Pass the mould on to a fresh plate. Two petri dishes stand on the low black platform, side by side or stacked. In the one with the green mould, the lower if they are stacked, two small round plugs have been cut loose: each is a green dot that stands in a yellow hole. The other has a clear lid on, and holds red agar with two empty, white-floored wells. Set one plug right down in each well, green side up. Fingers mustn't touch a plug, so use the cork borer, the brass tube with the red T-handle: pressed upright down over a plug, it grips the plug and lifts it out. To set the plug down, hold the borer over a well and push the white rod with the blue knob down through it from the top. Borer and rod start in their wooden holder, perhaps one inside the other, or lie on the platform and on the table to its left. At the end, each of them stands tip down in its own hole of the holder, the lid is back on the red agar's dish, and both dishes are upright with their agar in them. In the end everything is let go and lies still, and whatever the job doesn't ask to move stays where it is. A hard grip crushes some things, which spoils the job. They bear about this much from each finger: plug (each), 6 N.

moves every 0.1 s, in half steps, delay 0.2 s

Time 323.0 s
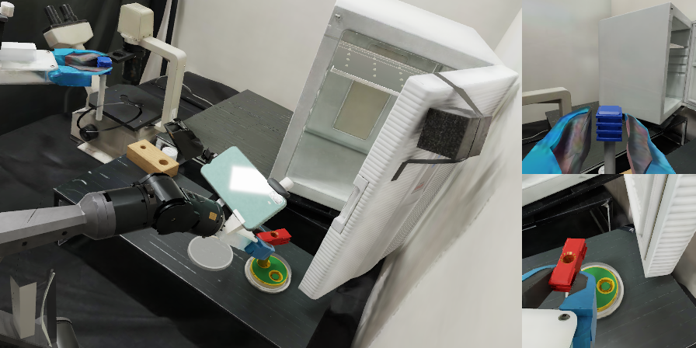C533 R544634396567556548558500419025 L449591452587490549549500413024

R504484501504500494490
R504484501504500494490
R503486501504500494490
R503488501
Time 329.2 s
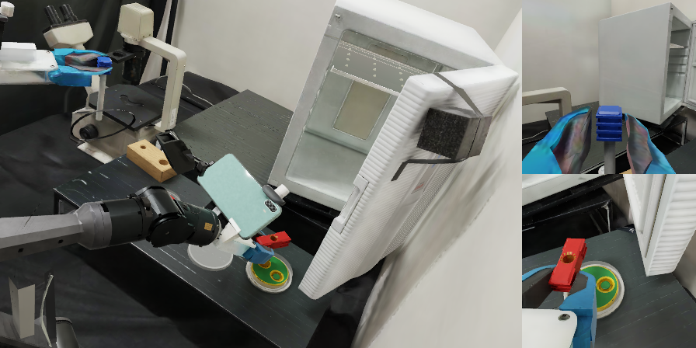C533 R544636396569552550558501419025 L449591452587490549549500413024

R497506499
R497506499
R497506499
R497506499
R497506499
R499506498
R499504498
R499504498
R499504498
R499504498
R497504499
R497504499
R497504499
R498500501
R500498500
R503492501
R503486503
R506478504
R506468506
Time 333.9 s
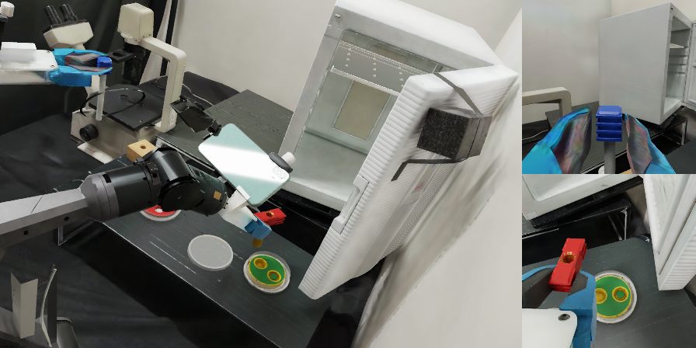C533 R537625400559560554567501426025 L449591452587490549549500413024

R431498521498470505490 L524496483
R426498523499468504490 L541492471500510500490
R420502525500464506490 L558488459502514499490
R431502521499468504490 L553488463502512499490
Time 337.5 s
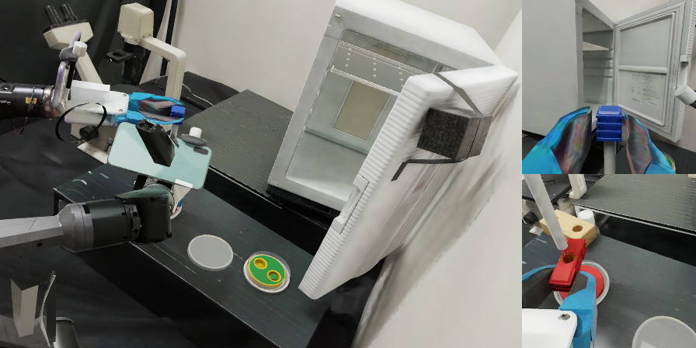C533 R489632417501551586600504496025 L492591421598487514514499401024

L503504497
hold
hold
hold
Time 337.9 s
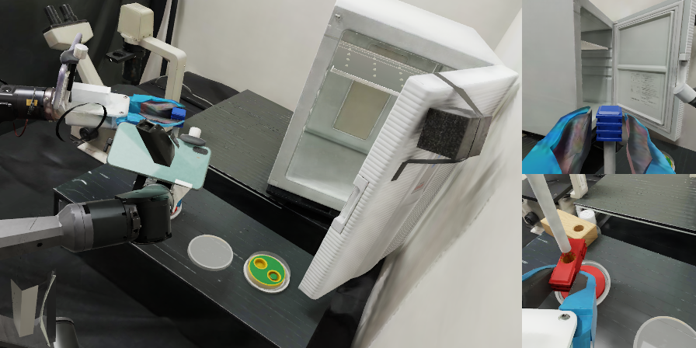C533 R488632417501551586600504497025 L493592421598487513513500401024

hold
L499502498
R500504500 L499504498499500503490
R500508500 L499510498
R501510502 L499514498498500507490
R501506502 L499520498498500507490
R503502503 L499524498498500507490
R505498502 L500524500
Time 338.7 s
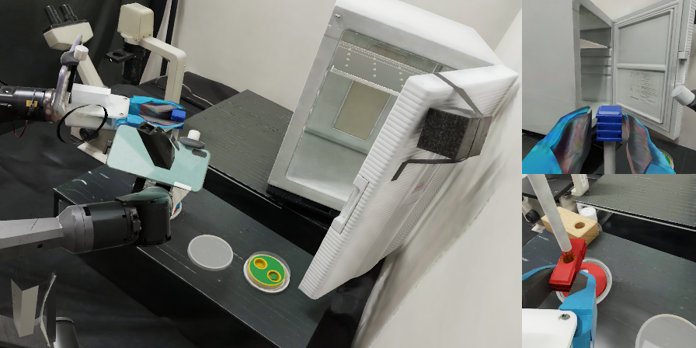C533 R488634416500552585600505497025 L493593420598488513513500401024

R507498502 L500526500
R507496502 L501530502
R507496502 L501530502
R505496502 L501536502
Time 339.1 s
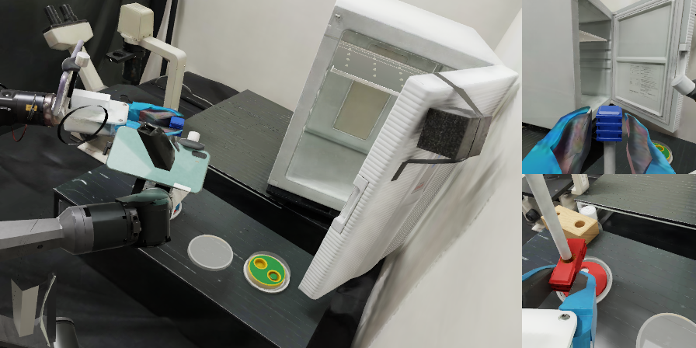C533 R488634416500552585600505497025 L493597420599491513513499401024

R505496502 L501544504
R505496502 L501544504
R504498501 L501540504
R504498501 L502534506
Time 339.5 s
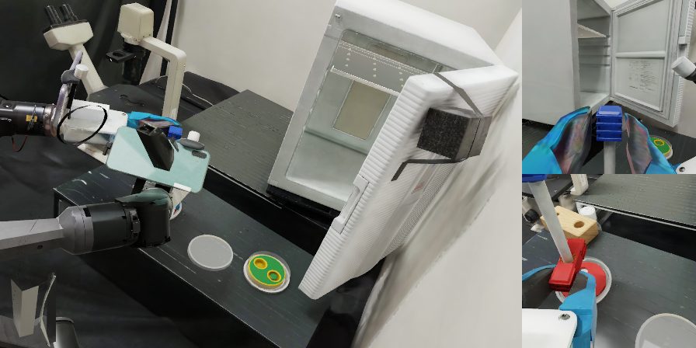C533 R488634416500552585600505497025 L493602419599490513513500401024

L499522504
L499520504497500499490
L499520504
L500524506
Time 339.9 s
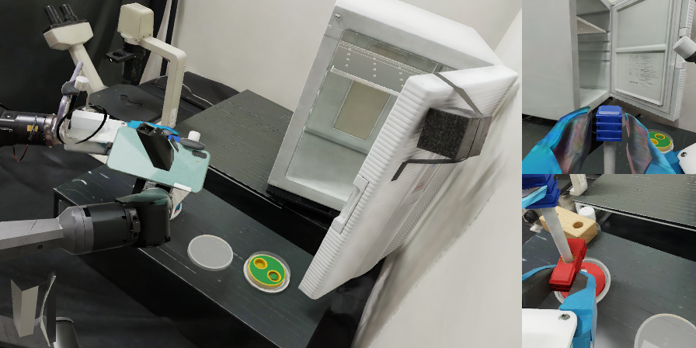C533 R488634417501552586600504496025 L493606419599490513513500401024

L500526506
L499524504
L499516504
L499512504
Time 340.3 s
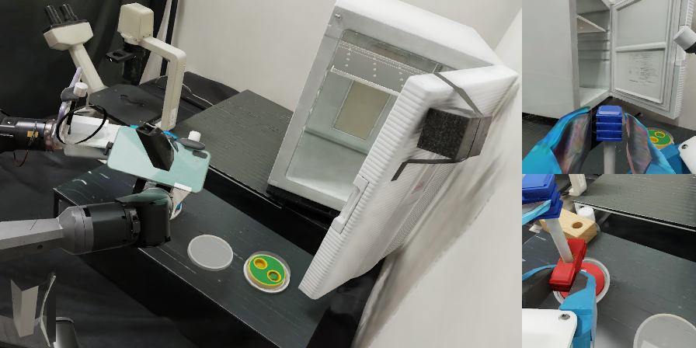C533 R489634417501552586600504496025 L493609419599489512512500401024

L499508504
L499508504
L499508504
L499506504
L499506504
L499504504
L499504504
hold
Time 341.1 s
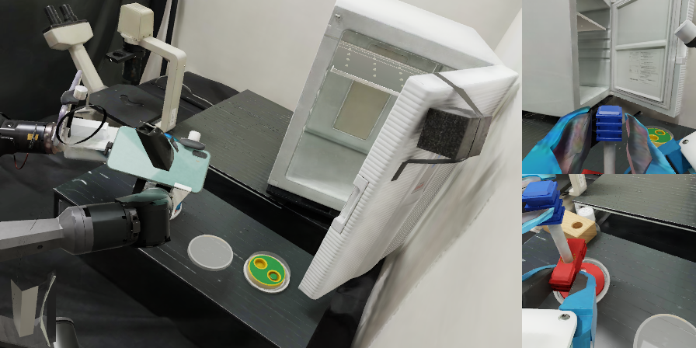C533 R489634417501552586600504496025 L493610419599490512512500401024

hold
L500504500
L500508500
L500512500
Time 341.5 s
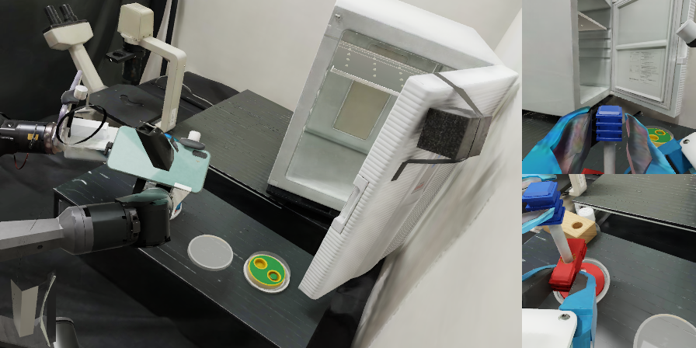C533 R489634417501552586600504496025 L493610420599490513513499401024

L500514500
L500512500
L500510500
L500510500
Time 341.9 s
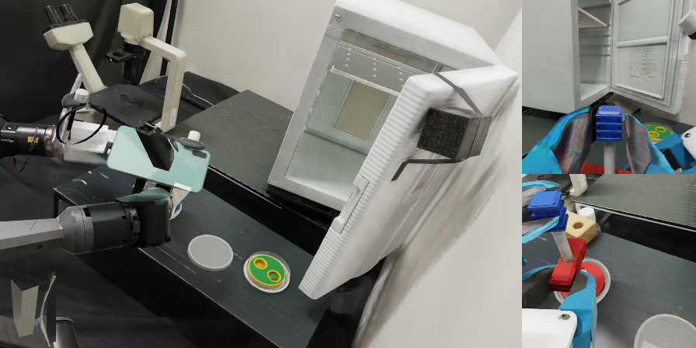C533 R488634417501552586600504497025 L493613420599491513513499401024

L500510500
L500514500
L500518500
L500524500
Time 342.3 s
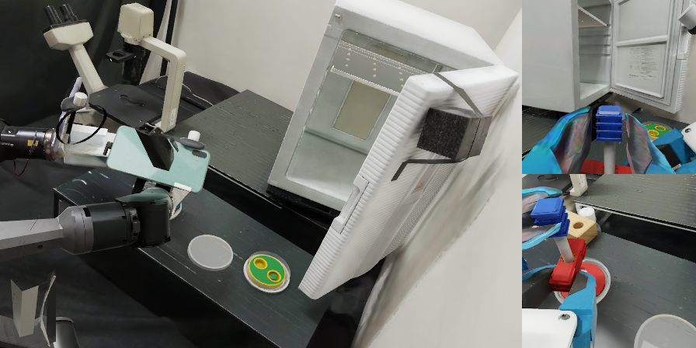C533 R488634417501552586600504497025 L493614420599489513512498401024

L502530499
L502532499
L502530499
L502524499
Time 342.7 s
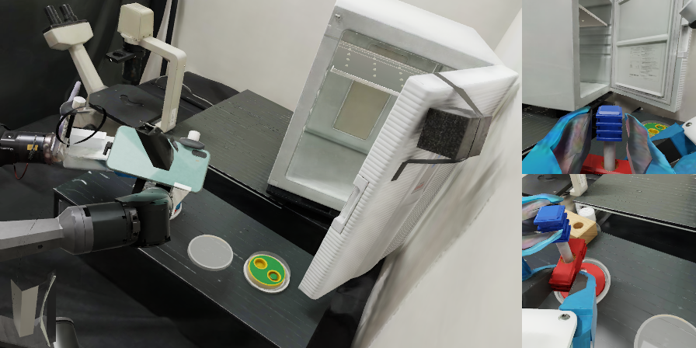C533 R488634417501552586600504497025 L493615420599488513512498401024

L504520499
L504510499502500506490
L504500499500500506490
L504502501500500506490
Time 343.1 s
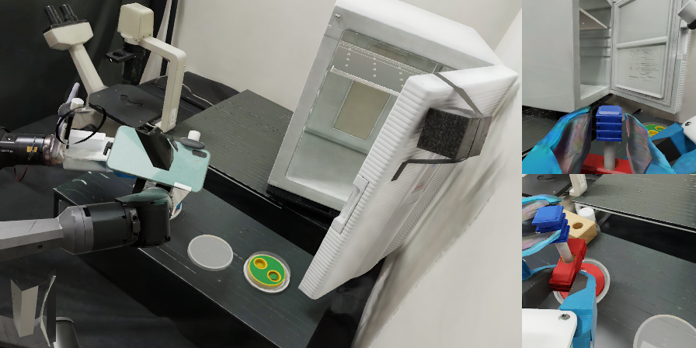C533 R488634417501552586600504497025 L493615420598487513512498401024

L504502499
hold
hold
hold
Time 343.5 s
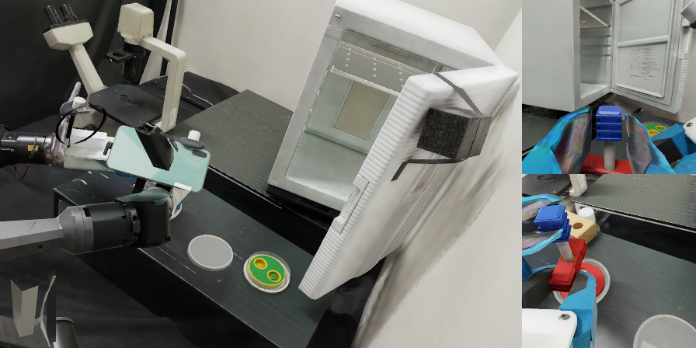C533 R488634417501552586600504497025 L493615420598488513513497401024

hold
hold
hold
hold
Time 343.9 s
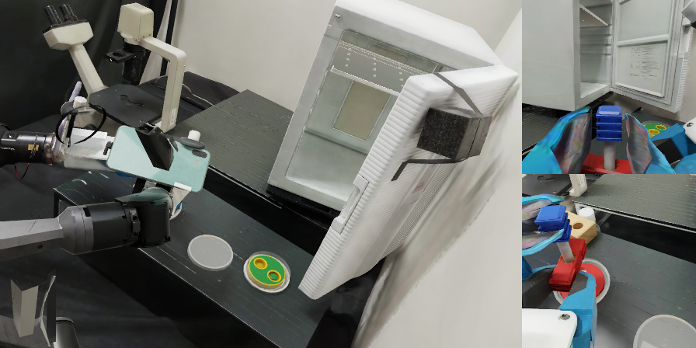C533 R488634417501551586600504497025 L493616420599489513513498401024

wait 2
R498498501 L500498500
R498496501 L500492500
R500492500 L502482499
R502488499 L502470499
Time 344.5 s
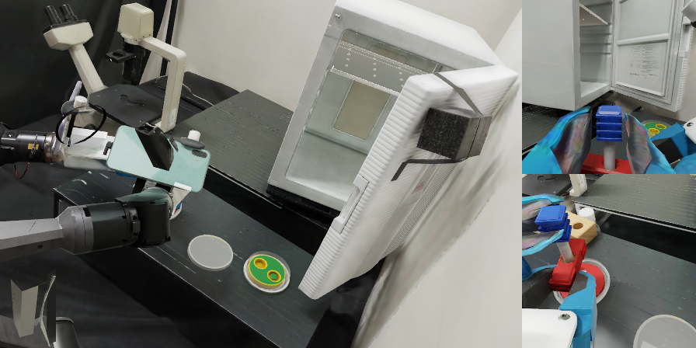C533 R488634417501551586600504497025 L493616420599490513513498401024

R502484499 L501452497502500495490
R500484500 L501438497504500492490
R499486498 L501428496505500490490
R501488497 L499418496504500488490
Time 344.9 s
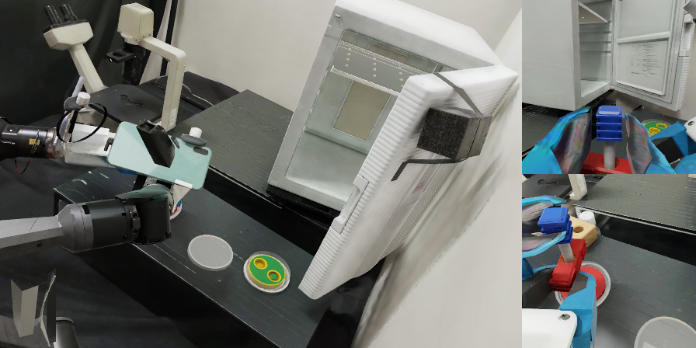C533 R489632417501551586600505496025 L494614420599492513513499401024

R499492496 L496410495504500486490
R496496495 L496402493504500486490
R496500493495496498490 L494394494501500485490
R495504491494494496490 L491384492501502483490
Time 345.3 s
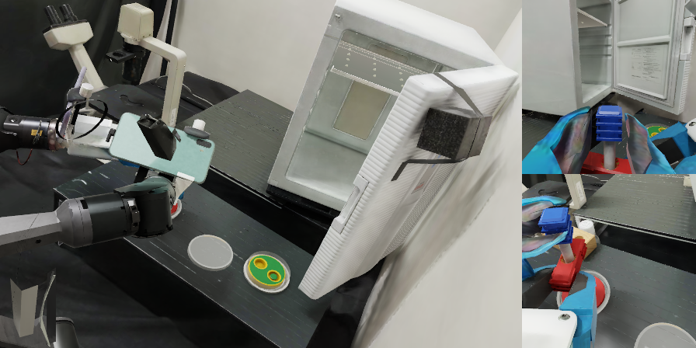C533 R489627418502549587600506494025 L495609420599493514514502401024

R495506491494494494490 L489376491499502479490
R494508489493492492490 L487366492499502477490
R494516489491492492490 L485376493498502475490
R494520489491492492490 L483370493497502473490
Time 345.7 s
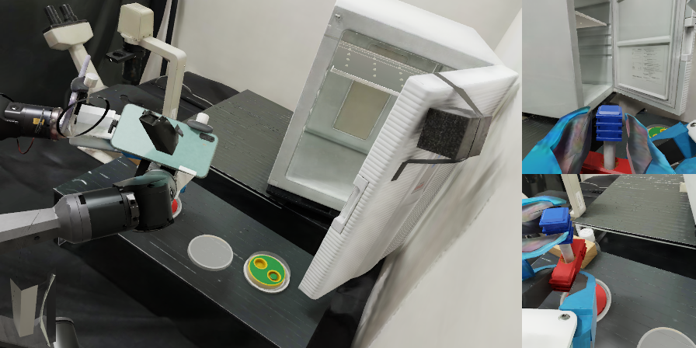C533 R489623418503547588599508492025 L495605421599496514514505401024

R494522487491490492490 L482364491497502472490
R494524487489492491490 L482360491497502472490
R491528486489490491490 L480364492496502470490
R493530486489490491490 L480362492496502470490
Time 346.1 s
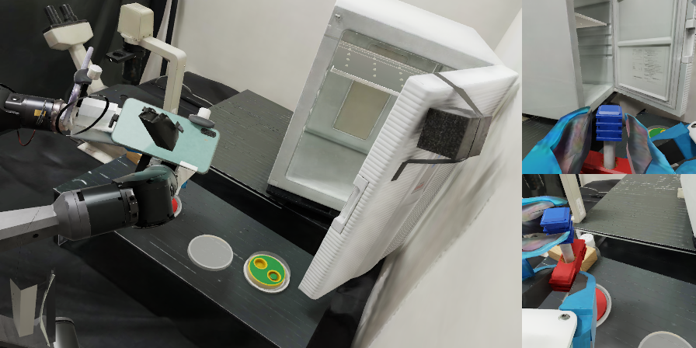C533 R490620419504546589599508492025 L496602421599499514514505401024

R493536486487490492490 L480362492495502468490
R493534486489490491490 L480358492495504468490
R491536486487490492490 L478356491497504465490
R490540484487490492490 L478358491497504465490
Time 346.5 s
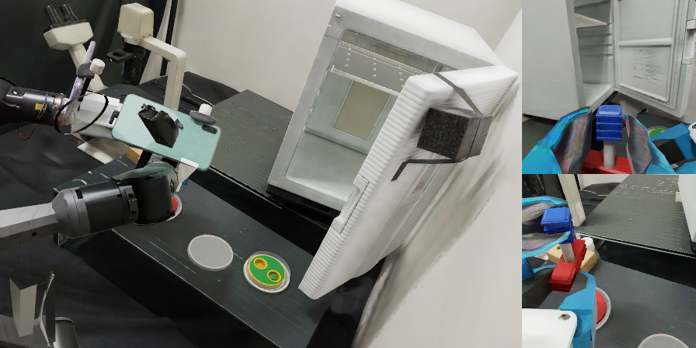C533 R490618419504545589599508491025 L496600421599500515514505401024

R490538484487490492490 L476354491497502465490
R490542484487490492490 L476356491496502463490
R490542484487490492490 L476358491498502463490
R490544484485490493490 L476358491498502463490
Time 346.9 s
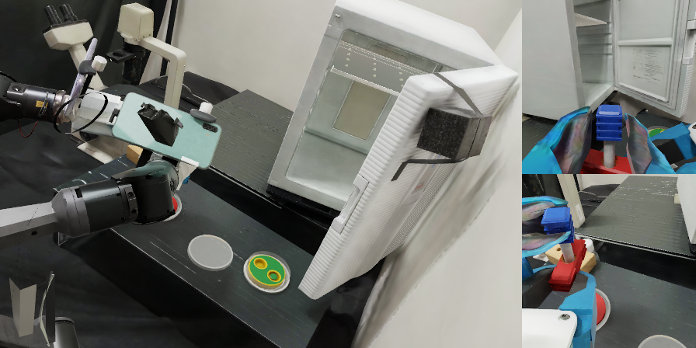C533 R490617419505544590599508491025 L496600421599502514514505401024

R490544484485490493490 L476358491498502463490
R489538487487490494490 L476358491498504463490
R490534489489490493490 L476354491500502462490
R488530489490490495490 L476356491500502462490
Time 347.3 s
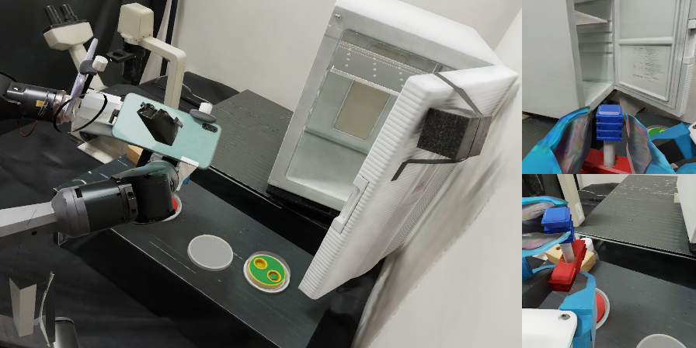C533 R490618419505545589599507491025 L496600421599503515514504401024

R489530491490492497490 L478356493502502463490
R488514496496498506490 L487424498504502480490
R494484508505504509490 L516544503501500508490
R514466516511510507490 L541624509497500528490
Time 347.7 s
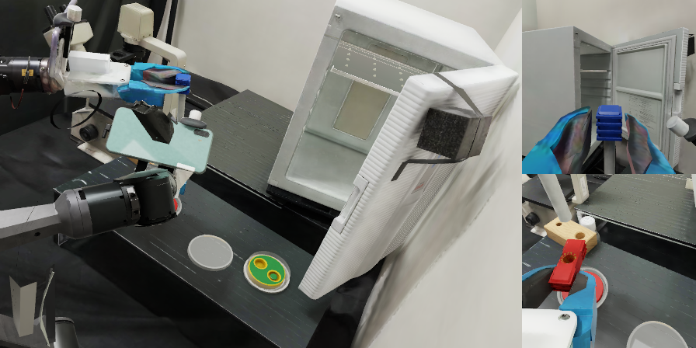C533 R488626415501554584600500499025 L490568418596476513513500401024

R518468515510510505490 L551644512499498534490
R517472511509508501490 L551644512499498534490
R513482508506506500490 L549642513499498534490
R510492503 L542626513498498530490
